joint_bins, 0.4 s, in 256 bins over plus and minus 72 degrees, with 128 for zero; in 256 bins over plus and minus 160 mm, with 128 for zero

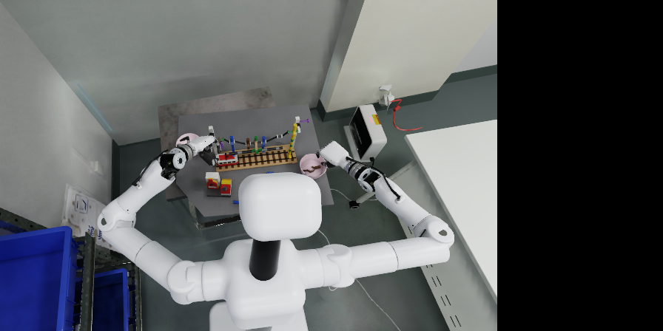R joints -45 -85 53 -109 22 -6 -1, 454 -313 97, 19 42 -89, 81 45 39, 22, tips -39 128 189, -45 169 207, -50 121 152, -70 125 143, -91 131 136. L joints -81 50 -52 -113 6 45 -50, 460 109 208, -11 -58 -80, 98 -20 1, 21, tips 22 100 201, 22 157 213, 33 118 159, 55 122 155, 77 127 151. Camera -101 28 1124, 48 -3 -88, -11 -99 -2

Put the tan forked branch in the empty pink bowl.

128 128 128 128 128 128 128 76 128 128 128 128 128 128 128 128 128 128 128 128 128 128 128 113 103 119 156 123 122 126 70 128 128 128 128 128 128 128 128 128 128 128 128 128 128 128
